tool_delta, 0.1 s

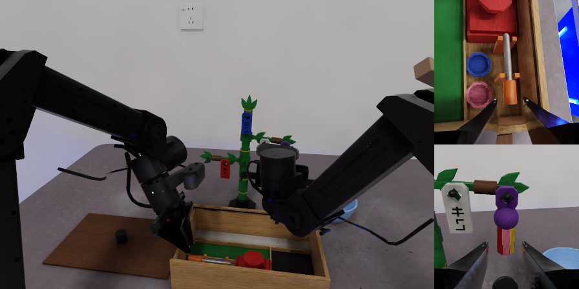R 154 315 629, 24 11 96, 97 1 -25, 32. L -58 396 461, 44 86 -25, -15 -21 -97, 23. Camera 478, 0 38 93, 100 0 0

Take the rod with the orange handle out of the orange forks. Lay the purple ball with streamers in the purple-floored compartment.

R500500519494501501500 L499500520500500500499
